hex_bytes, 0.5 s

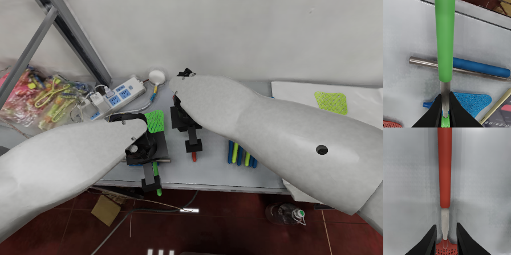R -17 531 259, 0 100 7, -99 1 -12, 21. L -127 516 166, -4 99 15, -97 0 -23, 8. Base. Head 0 58. Camera 572, -2 90 44, 100 2 0

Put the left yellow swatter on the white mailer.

83D31D6F1849762A5FCD57997628557FD84A891FFF800800803800800
